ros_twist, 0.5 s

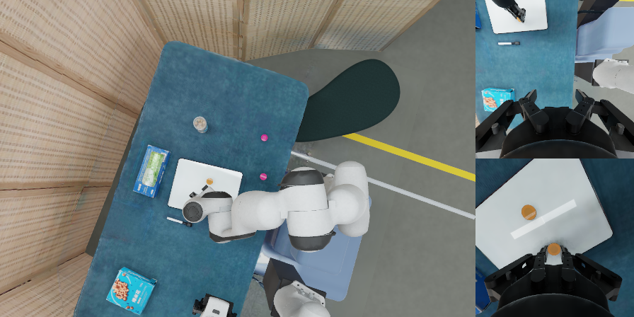R 499 -38 31, 0 -1 -100, -89 46 0, 28. L 322 252 300, -3 -1 -100, -100 -1 3, 85. Camera 395 -194 1417, 2 -6 -100, -95 -32 0

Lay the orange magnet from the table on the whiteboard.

right_twist: {linear: {x: 0.000, y: 0.000, z: -0.006}, angular: {x: -0.01, y: 0.00, z: 0.00}}
right_gripper: {position: 0.048}
left_twist: {linear: {x: 0.000, y: 0.000, z: 0.000}, angular: {x: 0.00, y: 0.00, z: 0.00}}
left_gripper: {position: 0.085}
